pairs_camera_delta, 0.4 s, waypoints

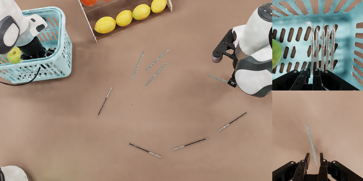R 349 -35 871, 13 40 91, 61 -75 24, 28. L -360 -98 994, 12 47 87, 99 -5 -11, 10. Camera 851, -12 -40 -91

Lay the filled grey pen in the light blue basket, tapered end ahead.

R: position x=+0 y=+0 z=-1 grip=+1 | L: position x=-1 y=+1 z=-3 rotation rx=-0.1 ry=+0.0 rz=+0.0 grip=-10
